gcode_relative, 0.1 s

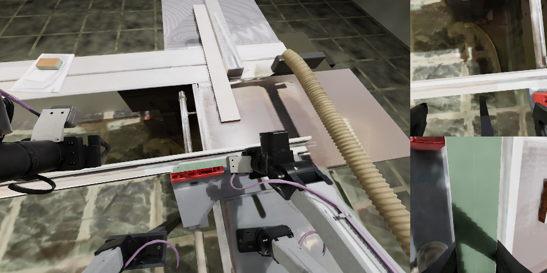R 274 -182 117, 42 16 -89, 90 8 43, 26. L 271 274 295, 45 0 -89, 1 -100 1, 90. Camera 133 -5 637, 42 -5 -90, -6 -100 3

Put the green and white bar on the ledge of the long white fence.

T1 G91 G1 X0.5 Y0.0 Z-0.6 A0.0 B0.2 C0.0 S0.0
